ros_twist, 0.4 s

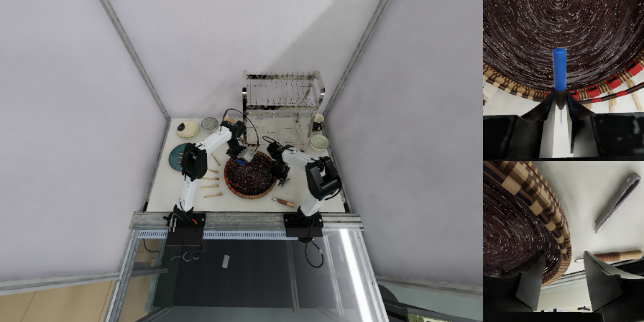R 212 -175 48, -4 -3 -100, -45 -89 5, 52. L 340 50 93, -21 -26 -94, -81 59 2, 13. Camera -190 -4 979, 50 2 -87, 1 -100 -2

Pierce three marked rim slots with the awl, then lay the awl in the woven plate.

right_twist: {linear: {x: 0.000, y: 0.000, z: 0.002}, angular: {x: 0.01, y: -0.01, z: 0.01}}
right_gripper: {position: 0.011}
left_twist: {linear: {x: 0.000, y: 0.000, z: 0.000}, angular: {x: 0.00, y: 0.00, z: 0.00}}
left_gripper: {position: 0.000}
